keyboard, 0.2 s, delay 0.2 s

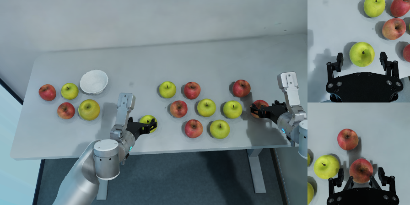R 303 784 441, -9 65 76, 99 0 12, 70. L -107 779 398, 23 65 73, 97 -13 -19, 71. Camera 874, -7 85 51, 100 8 0

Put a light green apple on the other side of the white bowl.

L> d2 f9 w3
